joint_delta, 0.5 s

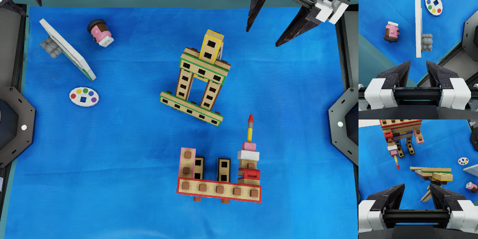R joints -38 -6 0 39 96 -103, 99 -137 305, -51 35 -78, 40 90 15, 52. L joints 72 -10 24 -18 86 119, 229 330 173, -24 -26 -94, -71 70 -1, 33. Camera -163 15 770, 23 -1 -97, 0 -100 1

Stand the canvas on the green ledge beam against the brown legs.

R499508500498499500499 L497513523491479508499
